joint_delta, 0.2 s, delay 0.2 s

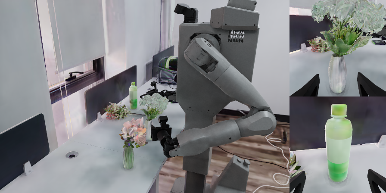R joints 27 -24 13 119 -19 -4 -32, 465 -248 133, 98 -17 -14, -17 -99 0, 89. L joints -52 0 27 -120 27 -18 78, 198 243 155, 62 -78 9, -79 -62 0, 53. Camera -207 1418 776, 35 -87 -34, -93 -37 0

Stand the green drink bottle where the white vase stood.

R514502500516506496490501 L500500500500500500500501
